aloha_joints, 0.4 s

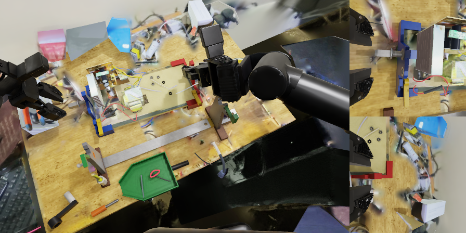R joints -63 -43 71 -95 -99 29 -48, 614 -143 141, 71 10 -70, 14 -99 -1, 33. L joints 105 141 100 -47 17 11 -73, 583 302 99, 4 -38 -92, -99 -15 2, 39. Camera 157 24 823, 40 -9 -91, -21 -98 0
[1.830, 2.454, 1.745, -0.828, 0.292, 0.186, -1.277, 0.47, -1.097, -0.756, 1.244, -1.662, -1.730, 0.514, -0.844, 0.40]

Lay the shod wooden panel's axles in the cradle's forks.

[1.832, 2.493, 1.741, -0.764, 0.284, 0.151, -1.280, 0.48, -1.096, -0.732, 1.249, -1.618, -1.709, 0.511, -0.819, 0.41]
